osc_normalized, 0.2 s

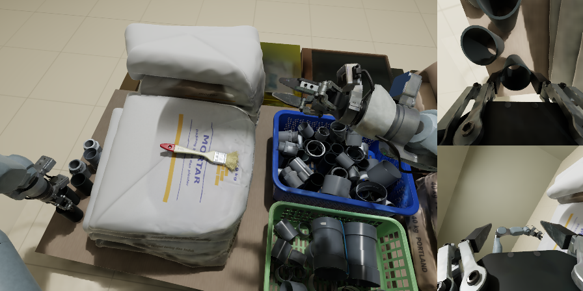R 483 -61 676, 18 98 9, 51 -2 -86, 101. L 353 598 95, 0 0 -100, -18 -98 0, 54. Camera 110 -5 1036, 53 8 -84, 14 -99 0

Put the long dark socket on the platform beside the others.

[0.000, 0.000, 0.000, 0.000, 0.000, 0.000, -1.00, 0.001, 0.000, -0.021, 0.000, 0.000, 0.000, 0.75]
